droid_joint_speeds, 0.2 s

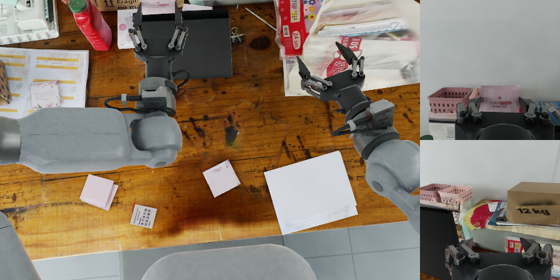R joints -125 12 74 131 79 -9 19, 510 -283 322, 89 25 -37, 27 -96 0, 87. L joints 143 66 -83 -109 -89 -30 -80, 625 29 357, 100 -6 -6, -6 -100 0, 69. Camera 98 -23 1314, 24 -2 -97, -10 -100 0

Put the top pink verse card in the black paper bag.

[0.00, 0.00, 0.00, 0.00, 0.00, 0.00, 0.00, 0.02, 0.10, 0.05, 0.01, 0.10, 0.09, -0.09, -0.05, 0.30]
